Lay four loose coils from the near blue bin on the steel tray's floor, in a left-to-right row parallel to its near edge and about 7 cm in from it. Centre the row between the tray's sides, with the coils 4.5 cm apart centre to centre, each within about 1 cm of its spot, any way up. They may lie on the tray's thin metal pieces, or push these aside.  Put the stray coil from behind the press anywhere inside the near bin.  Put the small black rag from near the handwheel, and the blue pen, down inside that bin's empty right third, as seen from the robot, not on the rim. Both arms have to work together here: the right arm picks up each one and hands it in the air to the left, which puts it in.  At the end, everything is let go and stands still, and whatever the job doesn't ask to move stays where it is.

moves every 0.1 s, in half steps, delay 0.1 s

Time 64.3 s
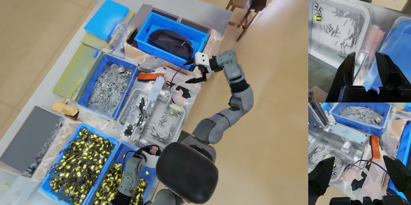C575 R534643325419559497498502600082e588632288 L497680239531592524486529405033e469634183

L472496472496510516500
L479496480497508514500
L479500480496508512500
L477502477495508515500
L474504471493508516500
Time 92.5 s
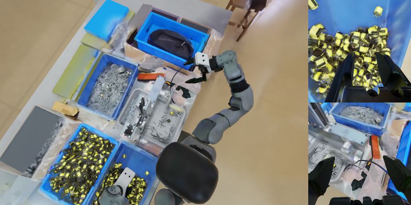C575 R534643325419559497498502600082e588632288 L471683200523597497585478452034e484625165

L498502485496488498500
L498502485496488498500
L497502483496488498500
L498502485496488498500
L500502484496488498500
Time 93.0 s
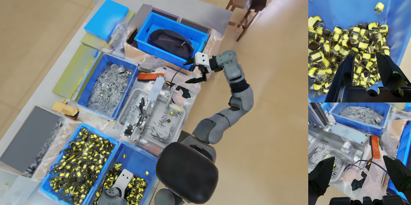C575 R534643325419559497498502600082e588632288 L471683199523597496587477456034e485625165

L500502484495488496500
L500502484497488495500
L498502485498488497500
L498502485496490498500
L498502485496490498500
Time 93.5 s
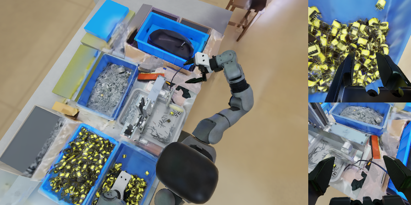C575 R534643325419559497498502600082e588632288 L470683196525597495589476462034e486625164

L497502483496490498500
L498502485496490498500
L500502488498492497500
L500502493499494498500
L501500495
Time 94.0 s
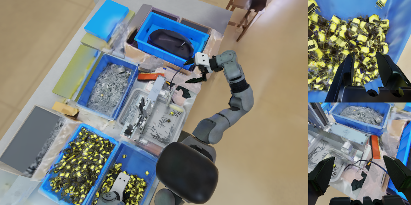C575 R534643325419559497498502600082e588632288 L470683195525597495590474465034e486625164

L501500495
L501500495
L502502496
hold
hold
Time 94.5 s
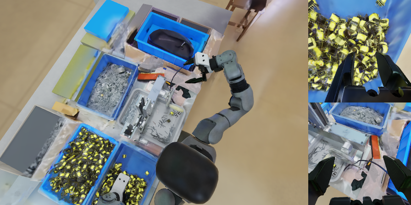C575 R534643325419559497498502600082e588632288 L470683194526596495591474467034e486624164

hold
hold
hold
L501506497504504495500
L501512495507508491500
L502516496510510489500
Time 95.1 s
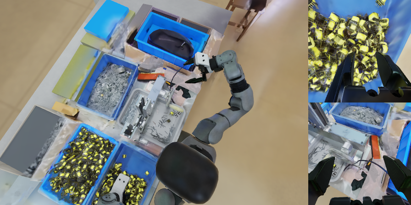C575 R534643325419559497498502600082e588632288 L470684193528596496590472466034e486624164

L502514499511510491500
L502512499511510491500
L502508499507506496500
L503508501
L504508502
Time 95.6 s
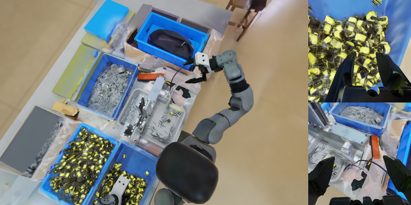C575 R534643325419559497498502600082e588632288 L470687193532595500587470460034e487625164

L505510501
L505510501
L507510503
L507510503
L508510505
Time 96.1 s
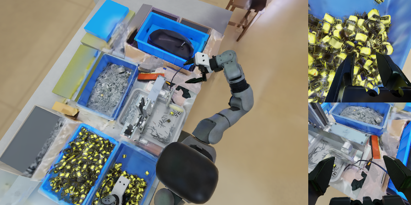C575 R534643325419559497498502600082e588632288 L470689192532595500587471461034e487625164

L508510505
L506510506
L507510503
L507510503
L505508501
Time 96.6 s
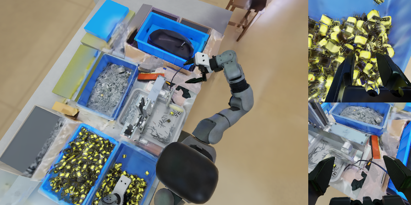C575 R534643325419559497498502600082e588632288 L472691192533594500587470460034e486625164

L504506502
L501504502
hold
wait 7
L500500500502500499494
L500500500502500499494
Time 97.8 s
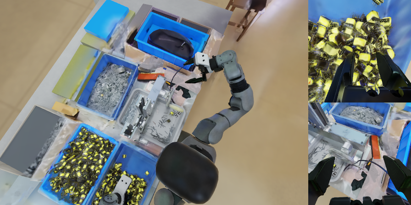C575 R534643325419559497498502600082e588632288 L472692193533594500586469459033e486625164

L500500500500500500487
L499498498500500500487
L499498498500500500487
L498500501501500502488
L498500501500500500494
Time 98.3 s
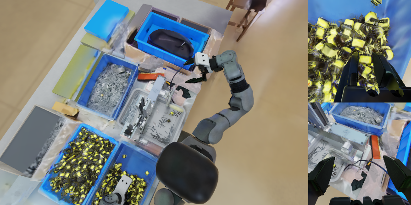C575 R534643325419559497498502600082e588632288 L473691193534594500586469459022e486625164

L498500501500500500494
L494488501500500500494
L492478502500500500504
L490468503
L496474500
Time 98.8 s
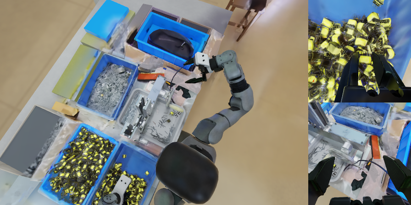C575 R534643325419559497498502600082e588632288 L471690193533594501586470459021e486625164

L498472501
L502468499
L502468499
L504478500
L504490500
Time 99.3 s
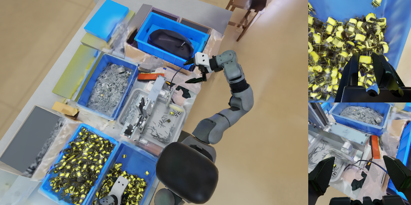C575 R534643325419559497498502600082e588632288 L470684193532595501587471460021e487624163

L504494500
L504496500
L504496500
L504496500
L502496499
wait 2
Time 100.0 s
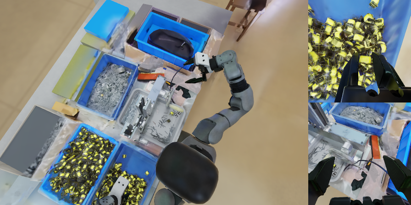C575 R534643325419559497498502600082e588632288 L471684193533594500586470460021e488624163

hold
hold
L506498510503502501500
L512496521506504499500
L517496529510504497500
L518496531510504497500
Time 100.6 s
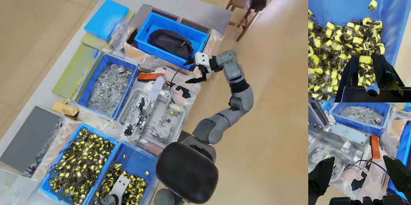C575 R534643325419559497498502600082e588632288 L472683195534594502585470457021e487624163

L519496533510506497500
L519496533510506497500
L519496533509506495500
L515498526507504496500
L514496524507504496500
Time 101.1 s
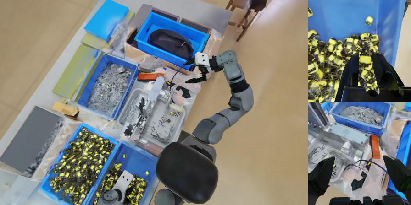C575 R534643325419559497498502600082e588632288 L476682202536593507582471451021e486624164

L517496525508504498500
L520494530510506497500
L521496532509506495500
L521496532509506495500
L520496530509504495500
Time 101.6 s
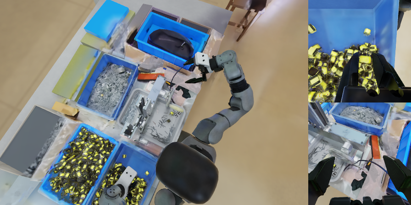C575 R534643325419559497498502600082e588632288 L479681207538592510580472447021e485625165

L522494529510504497500
L516496523508504498500
L518496522508506498500
L517496525509506495500
L522494529509506495500
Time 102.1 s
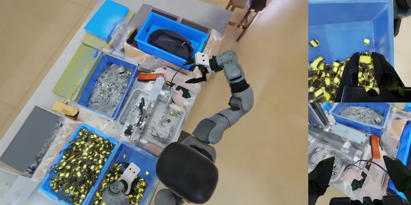C575 R534643325419559497498502600082e588632288 L483680212541590515577474442021e483625166

L522494529510504497500
L522496529510506497500
L522496529510506497500
L523496531509506495500
L518496522505504497500
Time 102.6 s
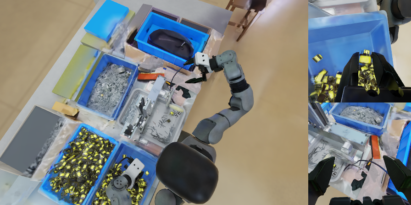C575 R534643325419559497498502600082e588632288 L487678219544588519574477436021e480626168

L518498522505504497500
L519498524508504498500
L522498529510506497500
L522496529510506497500
L522496529508506498500
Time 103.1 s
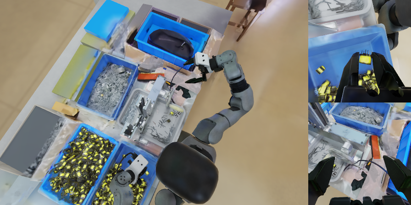C575 R534643325419559497498502600082e588632288 L491678225547586522570479432021e477628171

L523496526507504496500
L524498528507504496500
L518498522507504496500e486518515
L518502522506504499500e485520518
L515502526507502500500
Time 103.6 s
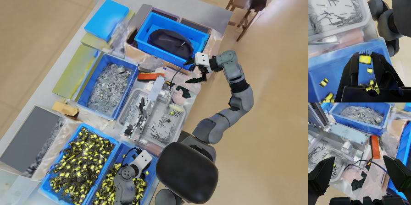C575 R534643325419559497498502600082e588632288 L496678230550583525567480429021e474630175

L516502530507502500500
L519504528506502499500
L519506528506502499500
L519506528508502498500
L515506521505502497500
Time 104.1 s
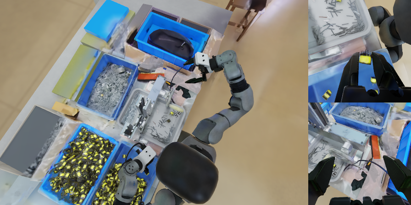C575 R534643325419559497498502600082e588632288 L500678236551581528566484426021e471633180

L515510521
L515514521502500499500
L514518524502498499500
L514518524503498498500
L514518524
